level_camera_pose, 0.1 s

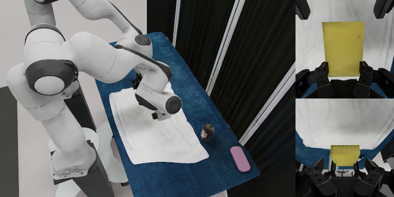R 12 886 689, -26 70 66, -93 -1 -36, 85. L -22 917 772, 0 100 0, -93 0 -36, 56. Camera 1055, 0 79 61, 100 0 0
R503721422474570566407499464085 L494729443500600500407500464056

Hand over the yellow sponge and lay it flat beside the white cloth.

R502725425474571566407499464085 L494729443500600500407500464016
